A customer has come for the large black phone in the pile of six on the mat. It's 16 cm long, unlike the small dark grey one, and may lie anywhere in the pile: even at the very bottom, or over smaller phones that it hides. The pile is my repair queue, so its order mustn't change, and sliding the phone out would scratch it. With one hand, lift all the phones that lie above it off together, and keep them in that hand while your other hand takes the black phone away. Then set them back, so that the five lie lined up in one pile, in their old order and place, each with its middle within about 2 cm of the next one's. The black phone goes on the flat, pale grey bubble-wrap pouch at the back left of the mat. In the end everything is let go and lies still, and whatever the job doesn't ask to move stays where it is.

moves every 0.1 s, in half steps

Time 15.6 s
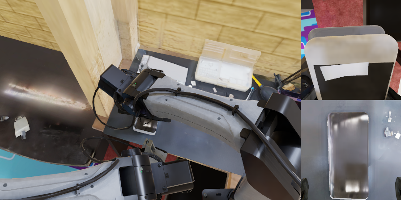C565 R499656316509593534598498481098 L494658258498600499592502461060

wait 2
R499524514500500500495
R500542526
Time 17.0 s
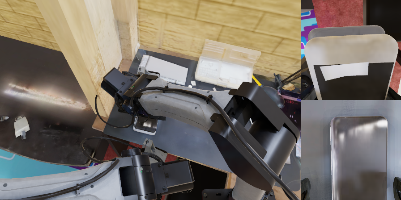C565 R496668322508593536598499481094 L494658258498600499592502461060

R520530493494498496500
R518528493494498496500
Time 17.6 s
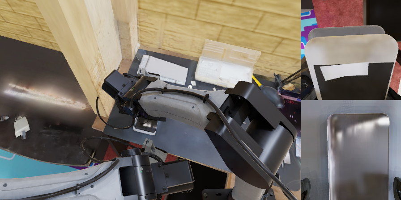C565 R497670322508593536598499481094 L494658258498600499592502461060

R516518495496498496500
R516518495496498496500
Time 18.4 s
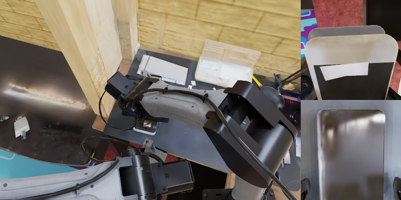C565 R499672321510593534598497482094 L494658258498600499592502461060

hold
R500500500500500500460
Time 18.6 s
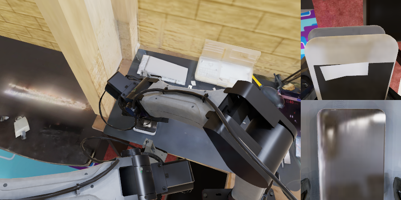C565 R499672321509593534598497482084 L494658258498600499592502461060

R500500500500500500460
R500500500500500500460
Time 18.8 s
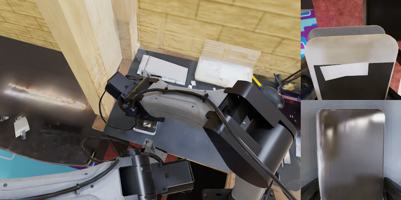C565 R499672321510593534598497482071 L494658258498600499592502461060

R500500500500500500460
R500500500500500500460
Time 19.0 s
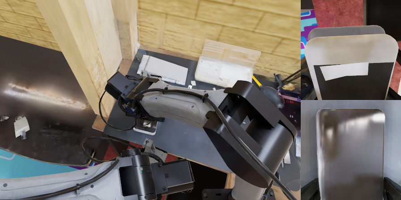C565 R499672321510593534598497482071 L494658258498600499592502461060

R500500500500500500460
R492478507502500506490
R483456513507500510490
R487452511505500508490
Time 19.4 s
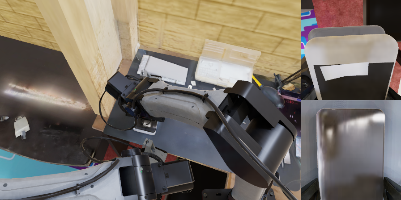C565 R499672321510594534598496482071 L494658258498600499592502461060

R491448509502500506490
R491444509504500506490
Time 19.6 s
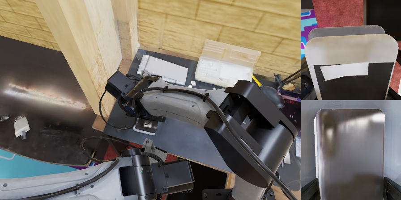C565 R499672320511594532598495482071 L494658258498600499592502461060

R491444509506500506490
R489446511506500506490
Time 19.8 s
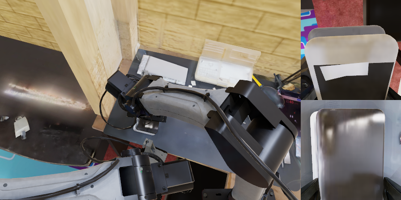C565 R500671319512595530598493482071 L494658258498600499592502461060

R485448513509500507490
R481448517511500509490
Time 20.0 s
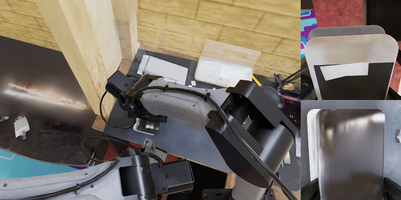C565 R501671319513595529598492482071 L494658258498600499592502461060

R481450517511500511490
R481450517511500511490
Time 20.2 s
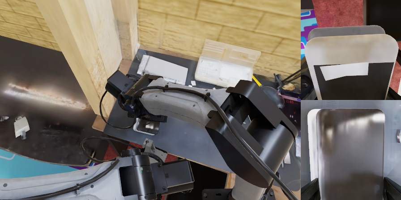C565 R501671319513595529598492482071 L494658258498600499592502461060

R481450517511500509490
R485456517511500509490
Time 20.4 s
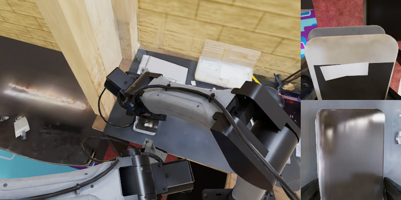C565 R499667320510594531598495482071 L494658258498600499592502461060

R491472513508500505490
R498490504
